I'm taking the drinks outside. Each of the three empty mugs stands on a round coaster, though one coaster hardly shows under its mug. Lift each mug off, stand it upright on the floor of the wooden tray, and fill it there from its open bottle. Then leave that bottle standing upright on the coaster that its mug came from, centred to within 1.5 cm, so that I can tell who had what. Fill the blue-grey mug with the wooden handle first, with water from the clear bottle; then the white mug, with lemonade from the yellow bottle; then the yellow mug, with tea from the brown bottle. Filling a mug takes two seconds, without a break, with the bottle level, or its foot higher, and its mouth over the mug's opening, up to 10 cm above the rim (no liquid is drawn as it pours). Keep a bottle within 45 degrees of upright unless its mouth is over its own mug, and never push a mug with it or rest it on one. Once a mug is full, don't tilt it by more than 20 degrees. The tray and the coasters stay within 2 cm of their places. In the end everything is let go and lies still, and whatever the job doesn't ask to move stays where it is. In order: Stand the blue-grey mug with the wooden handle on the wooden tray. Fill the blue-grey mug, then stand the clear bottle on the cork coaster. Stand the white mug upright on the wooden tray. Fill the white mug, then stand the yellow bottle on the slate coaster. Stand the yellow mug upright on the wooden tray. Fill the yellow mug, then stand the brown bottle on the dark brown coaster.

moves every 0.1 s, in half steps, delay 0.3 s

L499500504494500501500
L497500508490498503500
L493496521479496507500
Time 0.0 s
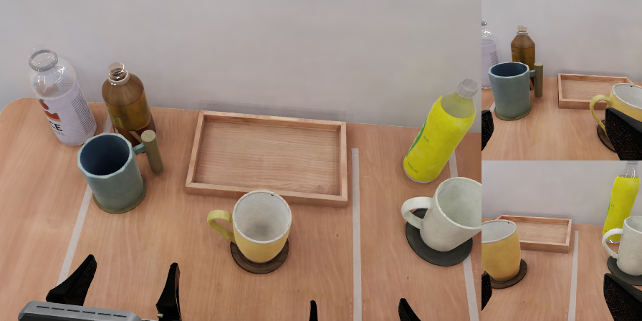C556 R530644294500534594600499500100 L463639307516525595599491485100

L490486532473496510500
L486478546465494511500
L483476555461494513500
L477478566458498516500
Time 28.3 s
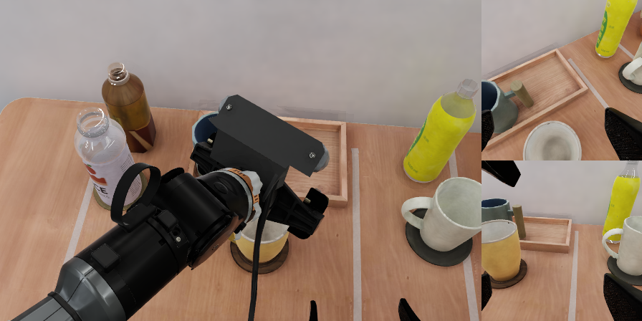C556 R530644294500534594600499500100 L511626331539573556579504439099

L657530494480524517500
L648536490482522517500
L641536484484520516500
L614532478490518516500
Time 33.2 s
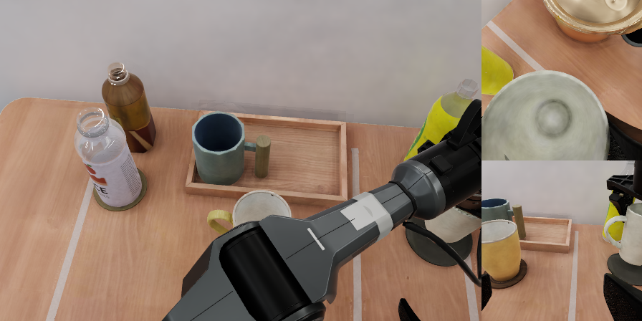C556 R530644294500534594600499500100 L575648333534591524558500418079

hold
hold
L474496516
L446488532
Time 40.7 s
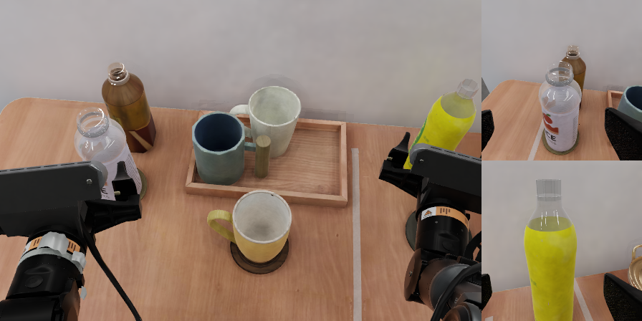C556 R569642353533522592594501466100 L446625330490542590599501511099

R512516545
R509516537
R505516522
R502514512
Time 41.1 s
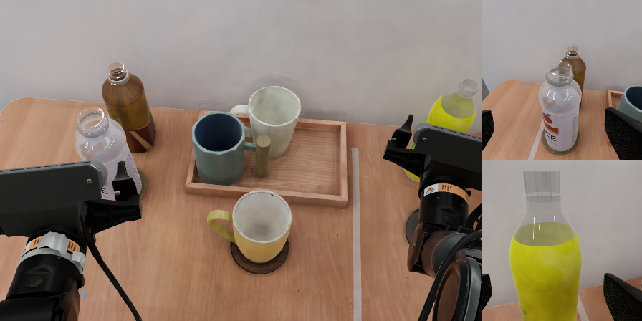C556 R572643360533520592594501466100 L446625330490542590599501511099

R499510506496500501460
R498506502498500500460
R498504500498500500460
R498506500498502500460
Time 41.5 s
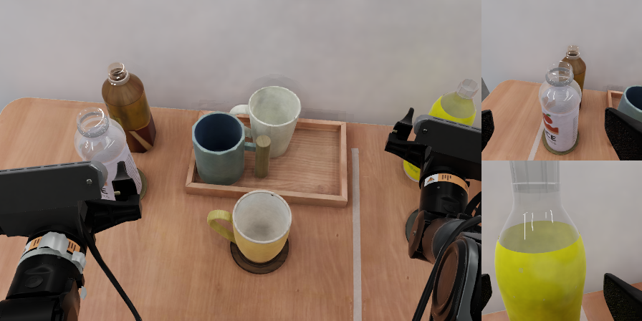C556 R573645364533521592594501466092 L446625330490542590599501511099

R496504501498500500460
R498504498498500500460
R498504498498500500460
R500486498
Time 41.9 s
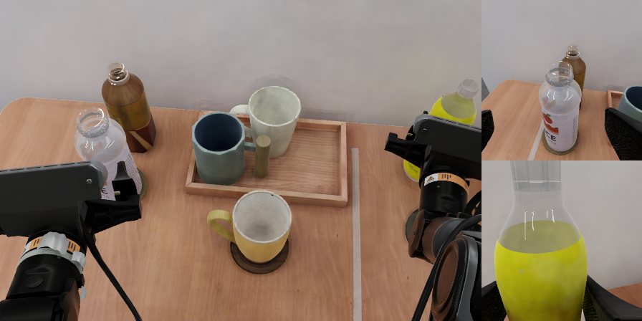C556 R573645364533521592594501466058 L446625330490542590599501511099

R500470500
R500442498
R500412498
R500416502506500497490
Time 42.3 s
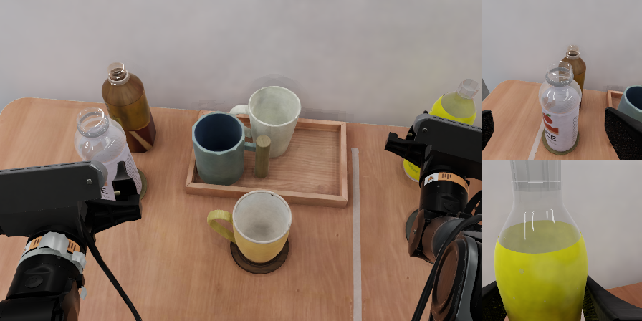C556 R573645364533522592594501466057 L446625330490542590599501511099

R503426506512500496490
R503444506513500494490
R503454506513500494490
R503454506513500494490
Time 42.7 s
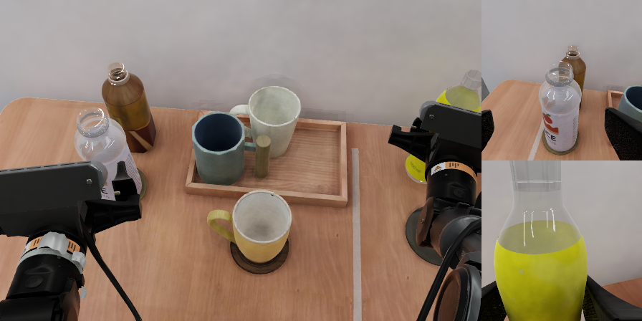C556 R573640363533529590594501465057 L446625330490542590599501511099

R501452506514500496490
R501456506514500496490
R501466504512500496490
R500480502506500497490
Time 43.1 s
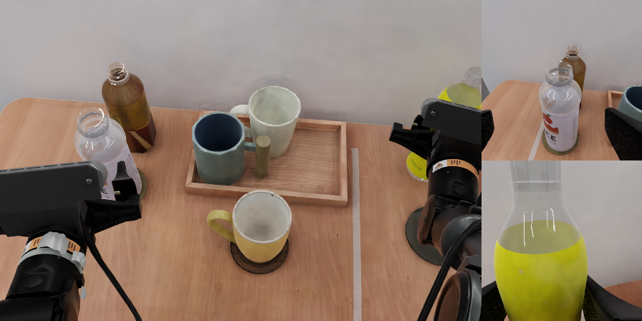C556 R573639363533528590594501465057 L446625330490542590599501511099

R500494502
hold
hold
hold
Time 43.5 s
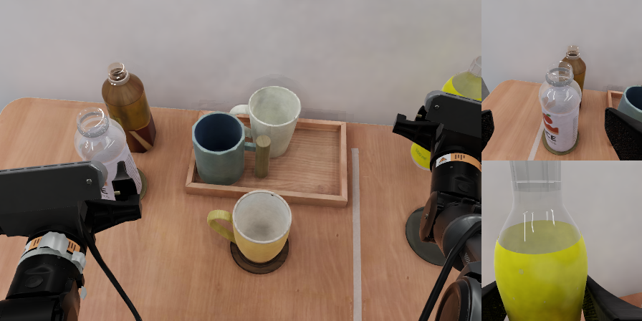C556 R573634364533523591594501465057 L446625330490542590599501511099

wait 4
R468500504497494492490
R437498511492488485490
R396494519488480475490
R370492522485474468490
R356494522485472466490
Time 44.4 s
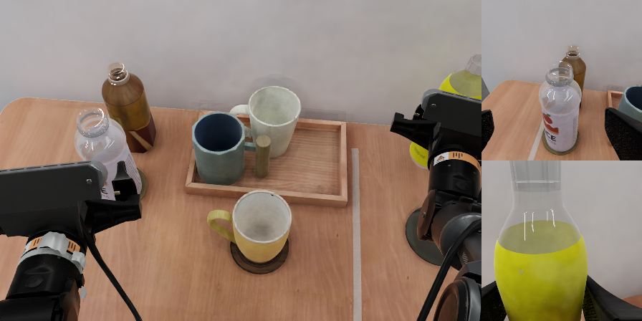C556 R571634365532523592594498467057 L446625330490542590599501511099

R354492522485472464490
R370492522487474467490
R386494520490476469490
R424510517491480467490
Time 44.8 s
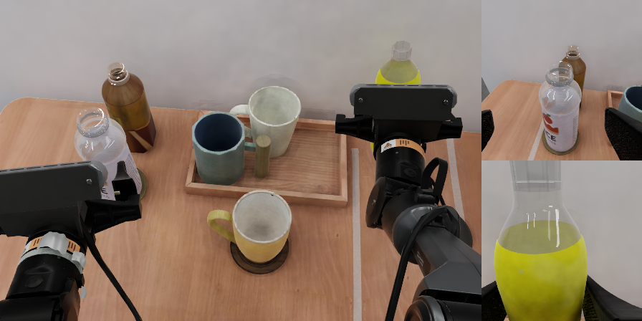C556 R549633369522525594597480483057 L446625330490542590599501511099

R455528512491486463490
R489552510489488453490
R507564509490490445490
R517554510493490438490
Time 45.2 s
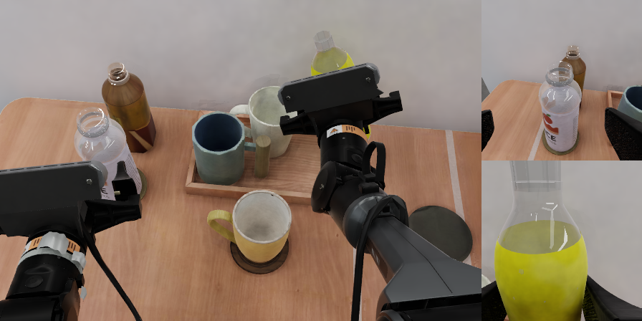C556 R529633372512527596592460500057 L446625330490542590599501511099

R521544507495488436490
R523520505497488434490
R523500505499490434490
R521490505499492434490
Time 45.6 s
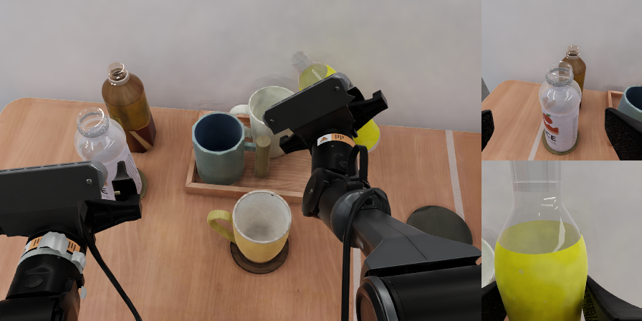C556 R530640374514528595578438507057 L446625330490542590599501511099

R521486505501492433490
R519482507503494435490
R519476507505496435490
R515468506507498434490
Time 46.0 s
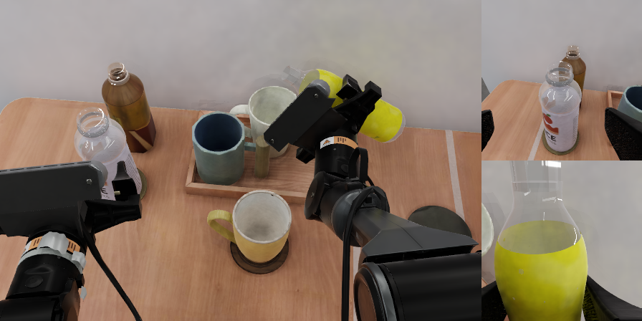C556 R533641375516524596550415513057 L446625330490542590599501511099

R511464505509498436490
R506464503508500444490
R502468502510500452490
R498476502507500465490
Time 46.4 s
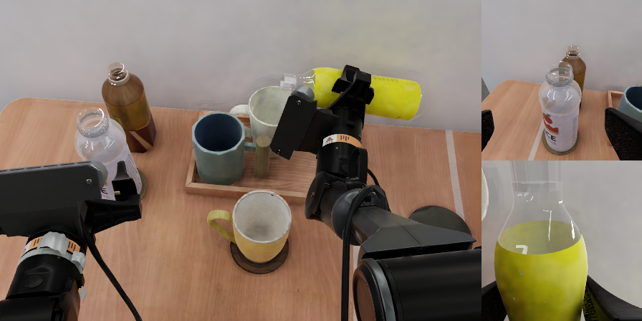C556 R536636376520515597517402512057 L446625330490542590599501511099

R498484500505500475490
R498492500502500486490
R500498500501500492490
hold
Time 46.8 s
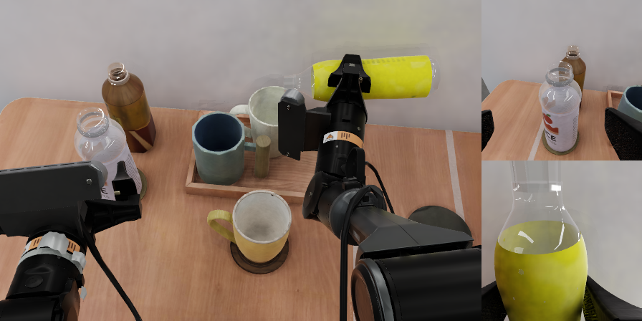C556 R537631376522506597491401508057 L446625330490542590599501511099

hold
hold
hold
hold
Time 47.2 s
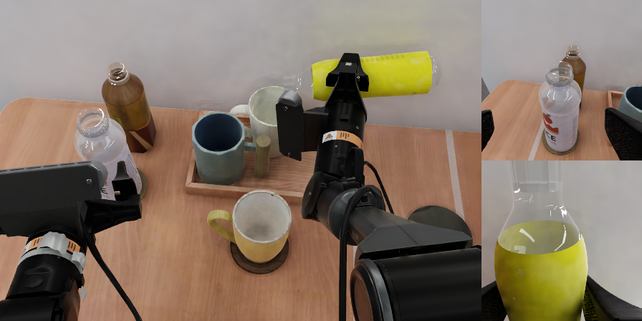C556 R537630376522505597489401508057 L446625330490542590599501511099

hold
hold
hold
hold
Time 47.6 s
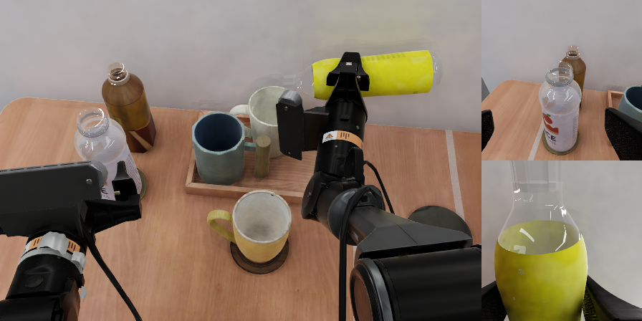C556 R537630376522504597489401507057 L446625330490542590599501511099

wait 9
R500506500499500508490
R500510500498500514490
R502524500494500531490
R502536500492500546490
R498544498490500558490
R500546498488502562490
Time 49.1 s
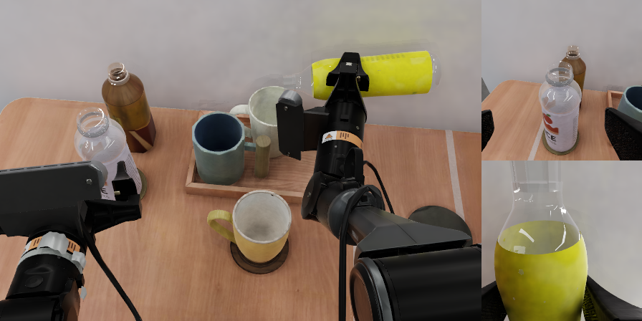C556 R537631376522505598493400507057 L446625330490542590599501511099

R497542494491502566490
R493536493493504566490
R491528491495506567490
R489522491495508567490
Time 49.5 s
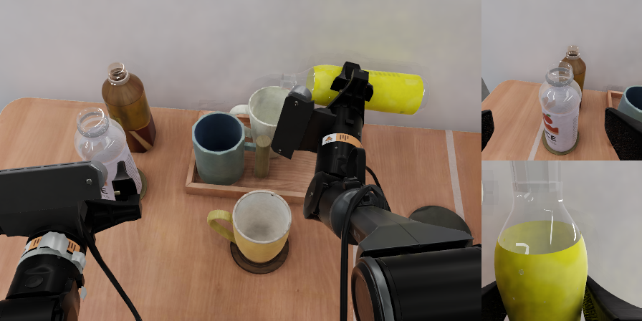C556 R536637376519516597525404511057 L446625330490542590599501511099

R486518490497508567490
R482514488499508567490
R480488489503510566490
R480466489503510566490
